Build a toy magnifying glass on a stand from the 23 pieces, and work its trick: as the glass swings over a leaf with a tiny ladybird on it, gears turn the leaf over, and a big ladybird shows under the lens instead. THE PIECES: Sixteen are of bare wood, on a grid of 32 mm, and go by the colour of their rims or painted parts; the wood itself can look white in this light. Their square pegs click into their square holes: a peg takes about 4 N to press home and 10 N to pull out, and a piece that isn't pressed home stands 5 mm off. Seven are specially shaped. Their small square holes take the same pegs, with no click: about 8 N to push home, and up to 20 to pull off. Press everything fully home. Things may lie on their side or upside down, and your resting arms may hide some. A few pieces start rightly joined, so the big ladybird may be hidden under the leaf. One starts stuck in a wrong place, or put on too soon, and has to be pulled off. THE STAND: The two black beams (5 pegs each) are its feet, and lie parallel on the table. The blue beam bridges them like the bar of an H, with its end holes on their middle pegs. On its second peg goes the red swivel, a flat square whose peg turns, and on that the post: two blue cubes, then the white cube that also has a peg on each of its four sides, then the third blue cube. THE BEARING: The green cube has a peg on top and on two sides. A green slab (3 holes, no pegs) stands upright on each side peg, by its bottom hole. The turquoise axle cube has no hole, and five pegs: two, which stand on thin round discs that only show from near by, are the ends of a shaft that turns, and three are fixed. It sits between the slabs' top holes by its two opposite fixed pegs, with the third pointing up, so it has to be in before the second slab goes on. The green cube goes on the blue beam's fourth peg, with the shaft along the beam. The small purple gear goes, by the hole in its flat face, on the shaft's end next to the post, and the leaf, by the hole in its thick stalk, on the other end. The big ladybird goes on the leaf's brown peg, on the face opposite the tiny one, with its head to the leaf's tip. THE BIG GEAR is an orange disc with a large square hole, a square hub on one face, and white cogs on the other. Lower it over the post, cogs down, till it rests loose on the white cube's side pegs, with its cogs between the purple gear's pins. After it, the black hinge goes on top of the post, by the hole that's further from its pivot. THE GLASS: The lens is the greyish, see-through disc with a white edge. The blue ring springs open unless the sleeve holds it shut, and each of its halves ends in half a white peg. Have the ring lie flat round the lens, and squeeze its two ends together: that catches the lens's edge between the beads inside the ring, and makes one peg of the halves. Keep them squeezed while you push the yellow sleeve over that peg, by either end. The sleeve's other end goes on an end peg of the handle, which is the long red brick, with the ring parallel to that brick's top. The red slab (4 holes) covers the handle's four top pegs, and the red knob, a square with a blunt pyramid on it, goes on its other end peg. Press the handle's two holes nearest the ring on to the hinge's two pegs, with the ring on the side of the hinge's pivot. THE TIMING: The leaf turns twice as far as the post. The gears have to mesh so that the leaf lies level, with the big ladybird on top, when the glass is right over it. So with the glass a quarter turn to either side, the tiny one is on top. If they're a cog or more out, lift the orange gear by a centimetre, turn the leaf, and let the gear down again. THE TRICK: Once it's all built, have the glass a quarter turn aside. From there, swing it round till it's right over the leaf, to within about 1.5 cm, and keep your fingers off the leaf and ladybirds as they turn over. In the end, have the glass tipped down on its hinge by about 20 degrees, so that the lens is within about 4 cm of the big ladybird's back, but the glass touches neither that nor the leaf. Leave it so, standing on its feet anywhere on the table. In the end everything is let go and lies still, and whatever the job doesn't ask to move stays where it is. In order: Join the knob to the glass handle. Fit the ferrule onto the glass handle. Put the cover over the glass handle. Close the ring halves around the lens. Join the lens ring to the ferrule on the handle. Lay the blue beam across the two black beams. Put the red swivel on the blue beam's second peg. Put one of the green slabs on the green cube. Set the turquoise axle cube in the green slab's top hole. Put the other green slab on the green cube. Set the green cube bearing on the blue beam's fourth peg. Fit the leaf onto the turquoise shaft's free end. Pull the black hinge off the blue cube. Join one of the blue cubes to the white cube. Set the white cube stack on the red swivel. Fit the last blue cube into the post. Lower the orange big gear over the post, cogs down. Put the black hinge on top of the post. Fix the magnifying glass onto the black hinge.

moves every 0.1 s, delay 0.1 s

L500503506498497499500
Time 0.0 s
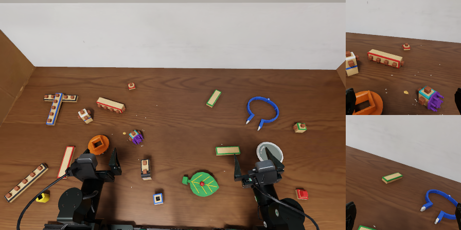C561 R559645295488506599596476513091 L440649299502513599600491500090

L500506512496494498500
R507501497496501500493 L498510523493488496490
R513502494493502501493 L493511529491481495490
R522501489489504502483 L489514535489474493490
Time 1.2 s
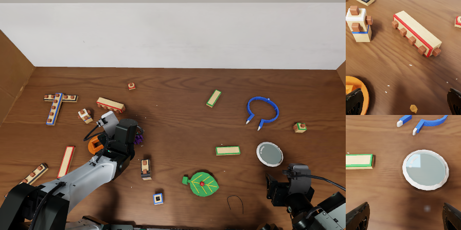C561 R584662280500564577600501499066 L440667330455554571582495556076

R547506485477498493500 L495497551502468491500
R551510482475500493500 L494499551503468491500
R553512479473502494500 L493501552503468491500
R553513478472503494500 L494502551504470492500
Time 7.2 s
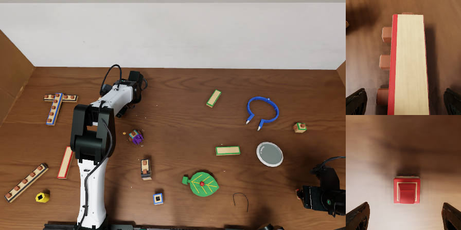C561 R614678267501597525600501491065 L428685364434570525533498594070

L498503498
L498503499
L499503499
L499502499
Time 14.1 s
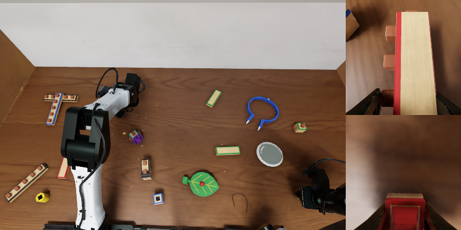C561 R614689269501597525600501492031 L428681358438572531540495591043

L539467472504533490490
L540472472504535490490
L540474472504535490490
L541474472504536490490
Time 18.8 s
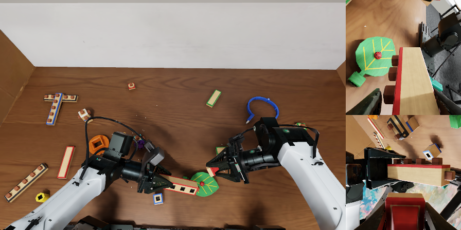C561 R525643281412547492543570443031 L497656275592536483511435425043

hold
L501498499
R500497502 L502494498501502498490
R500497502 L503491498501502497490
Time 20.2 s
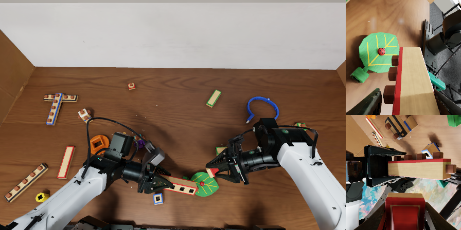C561 R525644280412547491543569442031 L497658275591538484514435425043

R500498502 L505478498503504492490
R500498502 L505478498503504492490
R500498502 L506478498503504492490
R500498502 L506478498503504492490
R500498502 L506478498503504492490
R500498502 L505478498503504492490
R500498502 L505478498503504492490
R500498502 L506478498503504493490
R500498501 L506478498503504493490
L506478498503504493490
L500500500500500500490
hold
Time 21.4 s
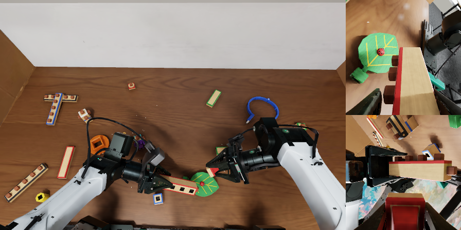C561 R525643281412548491543570443031 L497658275591538484513435425043

hold
L502494498
L503491498501502496490
L503491498501502496490
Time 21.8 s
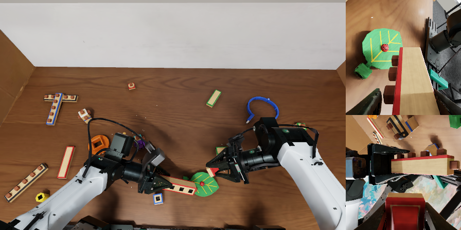C561 R525643281412547491543570443031 L497660275590540484516435426043

R499495503502500501490 L506481497503504493490
R499490507504500502490 L508471496504506490490
R499490505504501503490 L510461496506507486490
R499494501502501503490 L512452497508508483490
R500498499 L511455499508507485490
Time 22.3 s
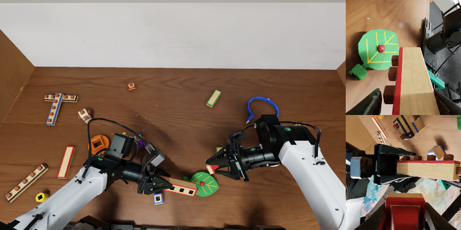C561 R525641282412546493542572446031 L497659275591538483514434427043

L510462500507506488490
L507470501506505490490
L507473501506504492490
L506474501506504492490
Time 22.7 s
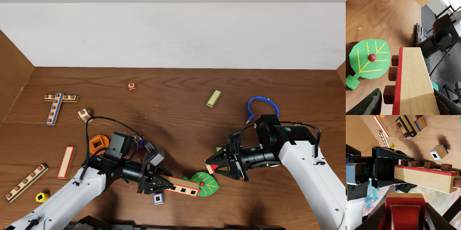C561 R525640283411545493541573446031 L498654274593533481508435425043

L506474501506504492490
R500502499 L506474501506504492490
R500502498 L506475501506504493490
R500502498 L506475501506504493490
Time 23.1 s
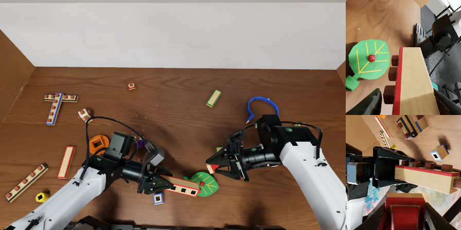C561 R525640283411545494541574446031 L498654274593532481507435425043

R500502498 L506475502506504493490
R500503498 L506475502506504493490
R500503498 L506475501505504493490
R500503498 L506476500505503493490
R500503498 L505477500505504493490
R500503498 L505477500505503493490
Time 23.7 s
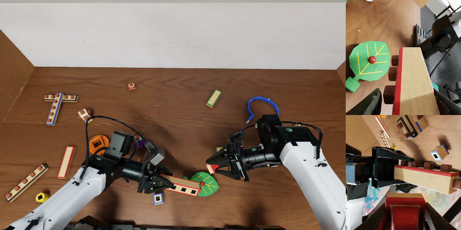C561 R525640283411545494541574446031 L498654274593532481507435424043

R500503498 L505477500504503493490
R500502498 L505477500504503493490
R500502498 L505478499504504493490
L505478499504503493490
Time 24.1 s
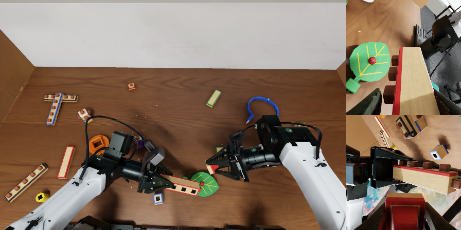C561 R525640282411545494541574446031 L498653275593532481507436424043

L505478499504503493490
L505478499503503494490
L504479498503504494490
L505479498503504494490
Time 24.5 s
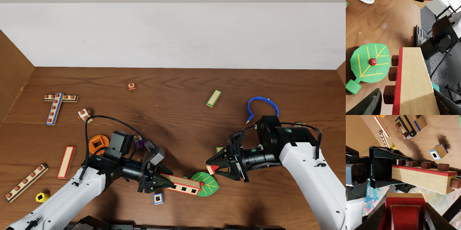C561 R525640282411545494541573446031 L498653275593532482507436423043

L505478499503503494490
L505478500504503493490
L500500500500500500490
hold
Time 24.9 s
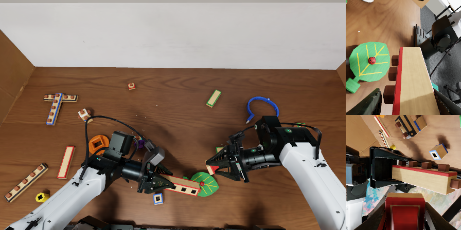C561 R525640282411545494541573446031 L498653275593532481507436424043

hold
L501496498
L502495498
L501495498
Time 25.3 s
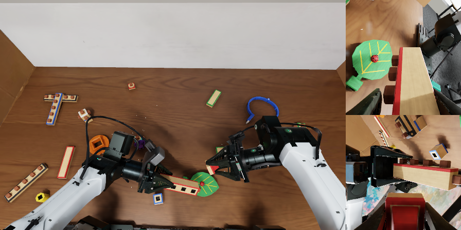C561 R525640282411545494541573445031 L498654275592534482509436424043

L503488498501502496490
L505481498502503494490
L505481498502503494490
L504481499502503494490
L504481499502503494490
L504481499503503494490
L504482499503503494490
L504482499502503494490
L504482499503503494490
L504482499503503494490
L504482499503503495490
L504482499503503495490
L504482500503503495490
L504482500503503494490
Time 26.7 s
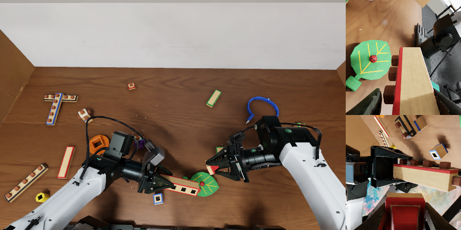C561 R525640282411545494541573445031 L498654275593533482508435424043

L504482500503503494490
L504482500503503494490
L506476502505503493490
L507469503507504491490
L507469503507504491490
L507470503507504492490
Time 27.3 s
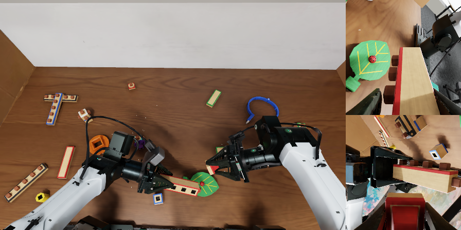C561 R525640282411545494541573445031 L498653275593532481507435424043

L505476501505503493490
L504481500504503495490
L504485500503502496490
L503487499502502496490
L503489499502502497490
L503489499502502497490
L503489499502502497490
L503489499502502497490
L503489499502502497490
L503489499502502497490
L503489499502502497490
L502489499502502497490
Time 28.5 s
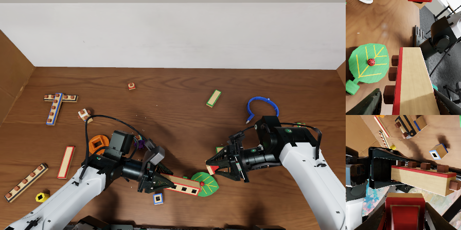C561 R525640282411545494541573445031 L499653275593532481506436424043

L502489500502501497490
L502489501503501497490
L502489501503501497490
L502491502502501497490
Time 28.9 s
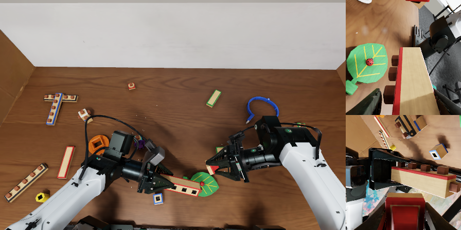C561 R525640282411545494541573445031 L499652274593531481506436424043

L502491502502501497490
L502491502502501497490
L502491502502501497490
L502491502502501497490
L502491502502501497490
L502492502502501498490
L501494502
